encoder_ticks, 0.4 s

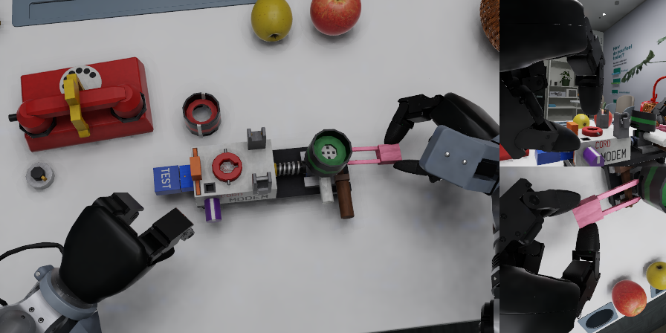R joints -22 -27 -5 42 -26 -21 26, 315 -177 56, -10 66 -74, 98 19 4, 21, tips 5 70 127, 4 98 122, -41 42 60. L joints -1 62 -39 -3 52 -19 61, 217 98 106, 43 -54 -72, -27 68 -68, 25, tips 6 -67 119, 2 -105 125, -40 -49 61. Camera 54 30 776, 34 -3 -94, -8 -100 0
1795,1744,1987,2524,1753,1813,2345,21,5,70,127,4,98,122,-41,42,60,2032,2754,1599,2013,2635,1837,2742,25,6,-67,119,2,-105,125,-40,-49,61

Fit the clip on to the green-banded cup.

1794,1751,1993,2511,1750,1831,2352,6,5,70,127,3,98,122,-41,42,60,2032,2754,1599,2013,2635,1837,2742,30,6,-67,119,2,-104,125,-40,-49,61
